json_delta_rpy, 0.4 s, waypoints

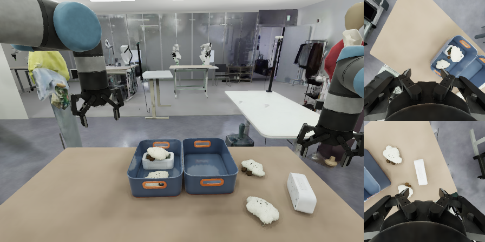R 412 -425 200, 1 0 -100, -47 -88 -1, 85. L 492 236 289, 0 0 -100, 62 -78 0, 85. Camera -27 -24 505, 92 1 -38, 1 -100 -1

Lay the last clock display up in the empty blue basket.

{"right": {"position": {"x": 34.0, "y": 0.3, "z": -96.0}, "rotation": {"roll": -0.2, "pitch": 0.6, "yaw": 11.0}}, "left": {"position": {"x": -0.3, "y": 0.1, "z": 0.5}, "rotation": {"roll": -0.4, "pitch": 0.1, "yaw": 0.2}}}
